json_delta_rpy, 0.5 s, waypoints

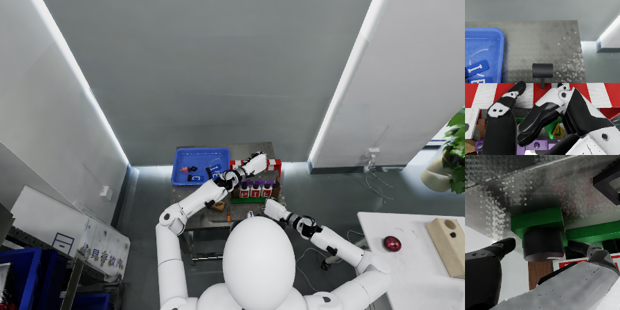R 476 -153 30, 67 -8 -74, 22 97 9, 59, tips -5 92 216, -4 170 206, -15 117 145, -33 120 143, -51 125 142. L 639 -65 209, 61 -2 -80, 1 -100 3, 44, tips 86 93 178, 88 166 183, 74 120 126, 90 121 117, 107 125 111. Camera -59 52 1117, 62 -1 -78, -1 -100 0

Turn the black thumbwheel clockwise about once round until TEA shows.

{"right": {"position": {"x": 0.2, "y": -2.7, "z": 2.3}, "rotation": {"roll": -0.1, "pitch": -0.3, "yaw": 19.8}, "grip": 0.30, "thumb": {"thumb_x": -0.1, "thumb_y": 9.3, "thumb_z": -1.5}, "index": {"index_x": -0.6, "index_y": -7.3, "index_z": -0.9}}, "left": {"position": {"x": -0.1, "y": -0.1, "z": -0.1}, "grip": 0.48, "thumb": {"thumb_x": 0.0, "thumb_y": 0.1, "thumb_z": 0.0}, "index": {"index_x": -0.1, "index_y": -0.8, "index_z": -0.1}, "little": {"little_x": 0.0, "little_y": 0.0, "little_z": -0.1}}}
